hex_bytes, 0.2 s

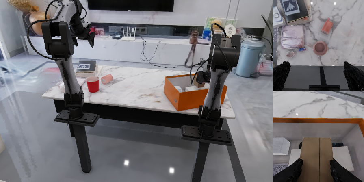R 368 494 1014, -16 63 76, 98 -1 21, 34. L -291 297 1063, 8 90 43, 98 1 -20, 94. Camera 602, 0 49 87, 100 0 0

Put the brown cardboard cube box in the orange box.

7FF7FA7FE8078008036D2800800800800800800000
